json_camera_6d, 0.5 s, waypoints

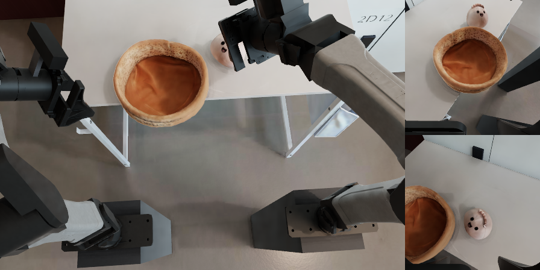R 97 -180 715, -33 -34 88, 87 -47 15, 74. L -255 -71 701, 63 -10 77, 58 73 -37, 74. Camera 789, 0 -31 -95
{"right": {"position": [0.097, -0.180, 0.715], "rotation": [-0.363, -0.813, -0.455, 0.871, -0.470, 0.145], "gripper": 0.074}, "left": {"position": [-0.255, -0.071, 0.701], "rotation": [0.527, -0.676, -0.515, 0.576, 0.730, -0.369], "gripper": 0.074}}

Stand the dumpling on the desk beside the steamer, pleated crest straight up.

{"right": {"position": [0.062, -0.227, 0.787], "rotation": [-0.555, -0.681, -0.478, 0.676, -0.704, 0.219], "gripper": 0.000}, "left": {"position": [-0.255, -0.071, 0.701], "rotation": [0.528, -0.676, -0.514, 0.576, 0.730, -0.369], "gripper": 0.074}}
